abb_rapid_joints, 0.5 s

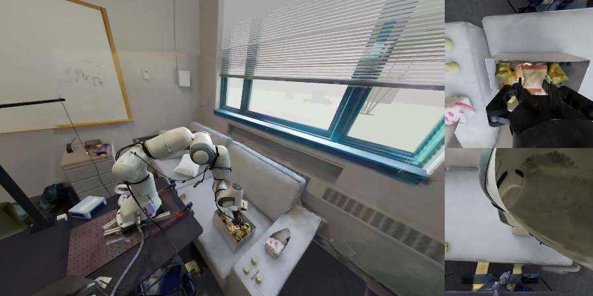R joints -37 61 2 -110 -11 172 -19, 449 -300 150, 0 0 -100, 12 99 0, 52. Camera -73 -677 1075, 62 64 -45, 74 -67 6
MoveAbsJ [-37.2,61.4,1.8,-109.9,-11.5,172.4,-19.1], vmax, fine, tool0;
g_MoveTo 51.7;

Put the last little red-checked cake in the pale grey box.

MoveAbsJ [-37.2,69.3,2.0,-101.2,-12.0,171.7,-20.1], vmax, fine, tool0;
g_MoveTo 51.2;
